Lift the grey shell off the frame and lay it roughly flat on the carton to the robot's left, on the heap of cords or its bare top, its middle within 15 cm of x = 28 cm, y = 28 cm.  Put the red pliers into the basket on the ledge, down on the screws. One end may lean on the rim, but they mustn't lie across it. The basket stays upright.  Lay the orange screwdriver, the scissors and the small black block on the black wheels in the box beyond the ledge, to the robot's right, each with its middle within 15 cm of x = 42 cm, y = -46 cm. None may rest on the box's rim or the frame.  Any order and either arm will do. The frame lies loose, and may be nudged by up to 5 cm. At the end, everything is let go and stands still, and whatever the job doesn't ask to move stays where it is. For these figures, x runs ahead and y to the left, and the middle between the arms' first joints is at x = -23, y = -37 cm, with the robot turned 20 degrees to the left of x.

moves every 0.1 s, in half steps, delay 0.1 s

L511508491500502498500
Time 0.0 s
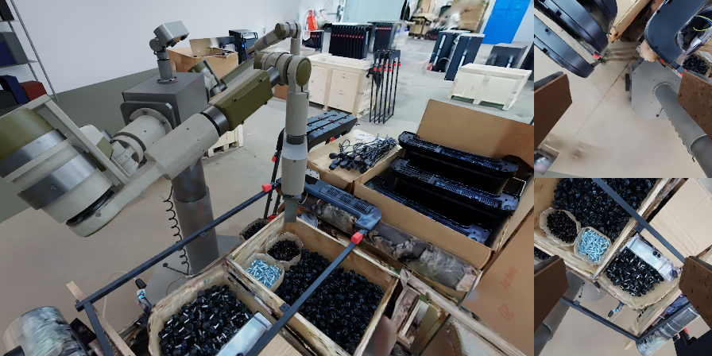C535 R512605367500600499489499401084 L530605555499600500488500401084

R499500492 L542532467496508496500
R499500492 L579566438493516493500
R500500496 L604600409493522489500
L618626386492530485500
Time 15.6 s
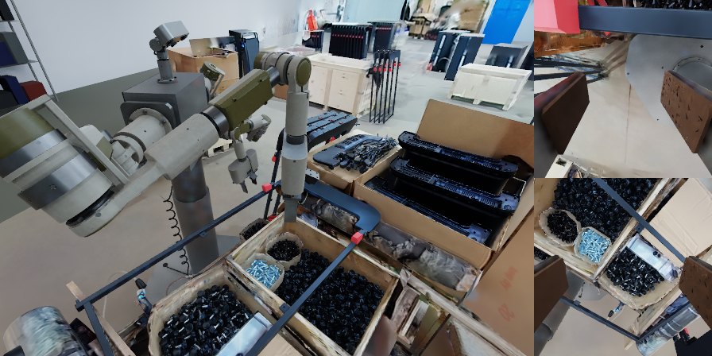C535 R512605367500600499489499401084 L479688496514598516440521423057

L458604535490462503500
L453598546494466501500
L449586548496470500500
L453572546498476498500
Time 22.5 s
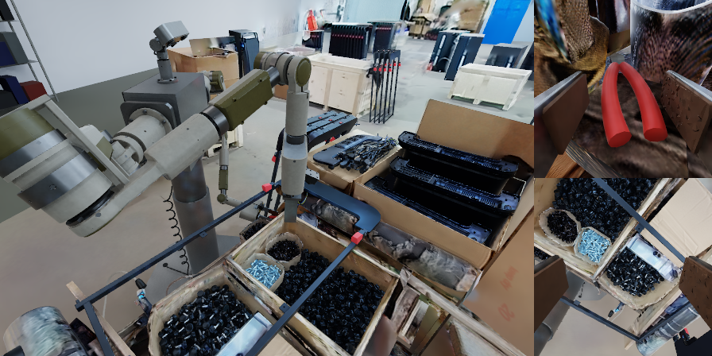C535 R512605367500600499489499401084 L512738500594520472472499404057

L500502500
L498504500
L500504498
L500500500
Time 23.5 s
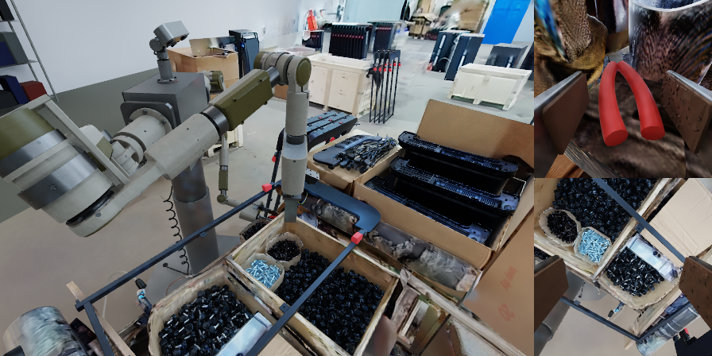C535 R512605367500600499489499401084 L512739500594520472471499404057

L500500500500500500460
L500498500500500500460
L500500500500500500460
L500500500500500500460
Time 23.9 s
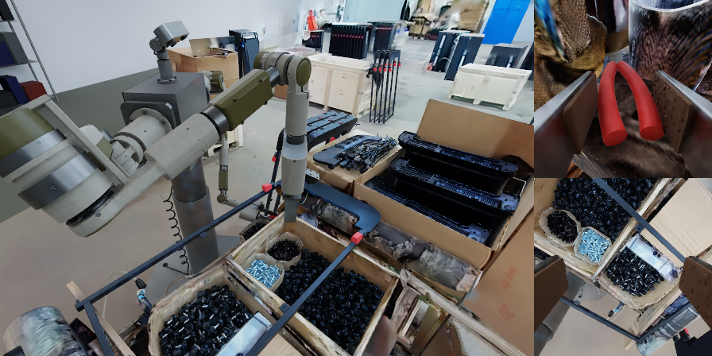C535 R512605367500600499489499401084 L512739500594520472471499404042

L472482505
L445466508
L437452509500506500490
L440438507500512500490
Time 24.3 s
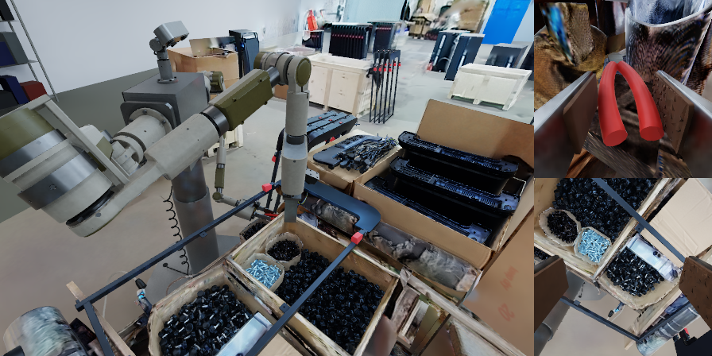C535 R512605367500600499489499401084 L502732501593520470470499405042

L444434500500518500490
L445434494502524500490
L444442484502526500490
L441450481500528500490
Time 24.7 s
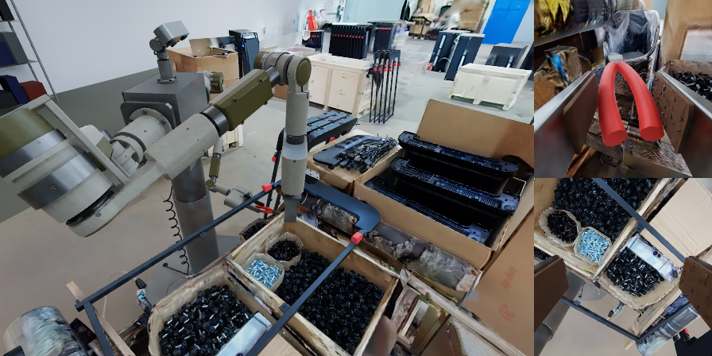C535 R512605367500600499489499401084 L492719499588520457456500410042

L437456479500530500490
L437458479500530500490
L467478492500516500490
L494496501
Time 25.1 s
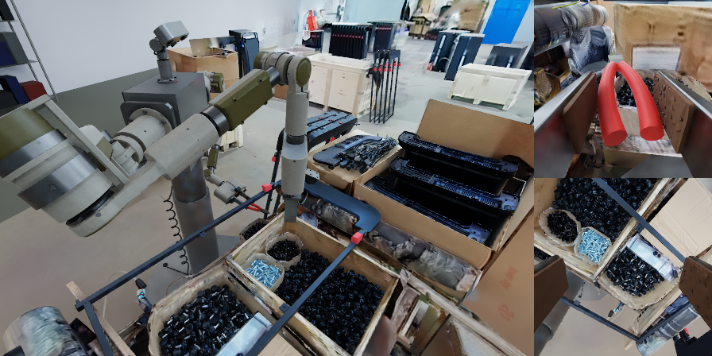C535 R512605367500600499489499401084 L479710494577520440438500421042

hold
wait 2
L504506496502502502490
L514520482509506507490
L524536467516510512490
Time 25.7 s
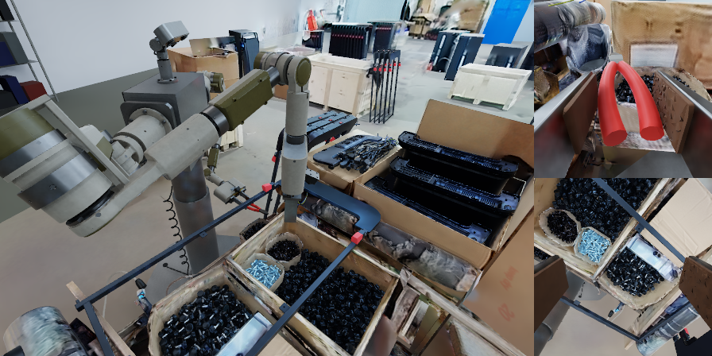C535 R512605367500600499489499401084 L479712494575523439437500422042

L527544455518516516490
L524540443516520518490
L515528440512522519490
L507514441506522517490
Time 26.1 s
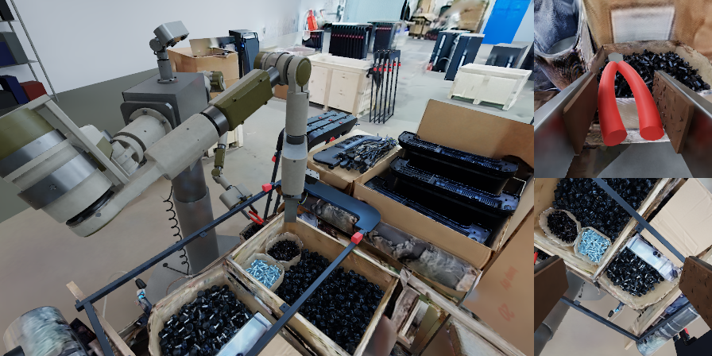C535 R512605367500600499489499401084 L483721483563540433427501432042

L502502451503518512490
L501496470501512506490
L501498488
hold
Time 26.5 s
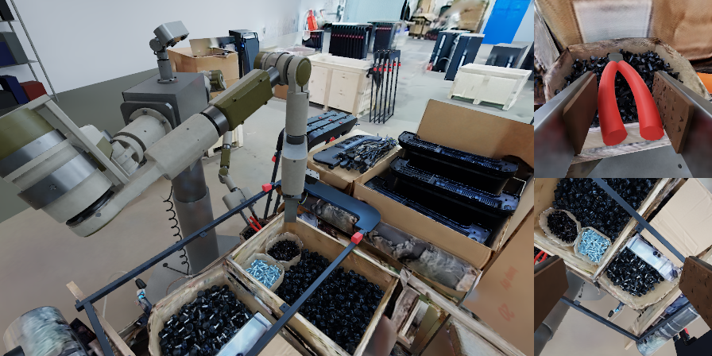C535 R512605367500600499489499401084 L484722474551546428420497441042

hold
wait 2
L500502500
L500504500
L500504500
